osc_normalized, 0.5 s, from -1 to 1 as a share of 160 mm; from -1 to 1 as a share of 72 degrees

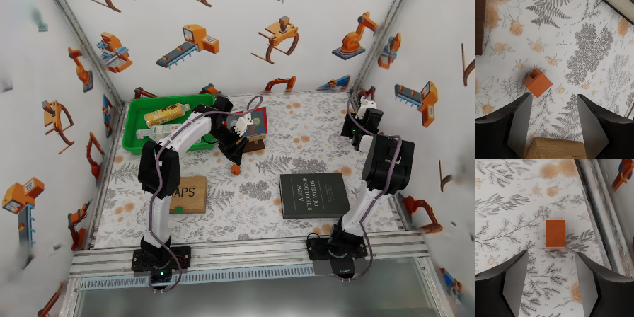R 474 -475 62, 84 -20 -50, -23 -97 1, 54. L 334 23 105, -10 -59 -81, -86 -36 36, 53. Camera -193 27 950, 52 -1 -85, -5 -100 -2

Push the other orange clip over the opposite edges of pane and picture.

[0.000, 0.000, 0.000, 0.000, 0.000, 0.000, -0.13, 0.015, 0.192, -0.064, -0.245, -0.167, -0.384, -0.12]
